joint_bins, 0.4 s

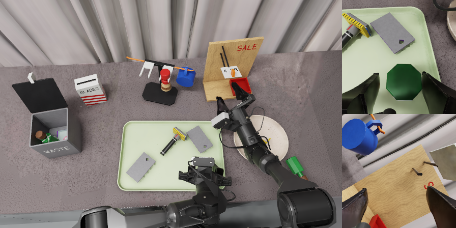R joints 8 94 -41 -14 -54 -50, 456 -202 144, 95 29 7, 9 -49 87, 79. L joints -78 111 -92 43 66 -86, 216 -109 60, 64 -9 -76, -15 -99 0, 58. Camera 17 -8 848, 46 0 -89, -3 -100 -2

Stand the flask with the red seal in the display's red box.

128 128 128 128 128 128 205 128 128 129 129 128 128 65
